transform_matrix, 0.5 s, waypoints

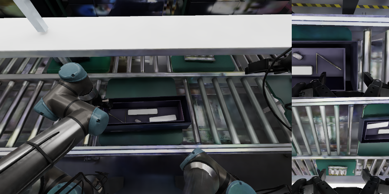R 372 -358 440, 51 -3 -86, 2 100 -2, 88. L 379 261 133, 0 0 -100, -4 100 0, 88. Camera 90 15 767, 50 0 -87, -1 -100 -1
right matrix: -0.861 0.019 0.508 0.372 0.007 1.000 -0.026 -0.358 -0.509 -0.019 -0.861 0.440; gripper: 0.088
left matrix: -0.999 -0.037 0.002 0.379 -0.037 0.999 0.000 0.261 -0.002 0.000 -1.000 0.133; gripper: 0.088

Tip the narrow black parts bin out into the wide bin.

left matrix: -0.999 -0.039 -0.005 0.378 -0.039 0.999 0.003 0.260 0.004 0.003 -1.000 0.131; gripper: 0.083
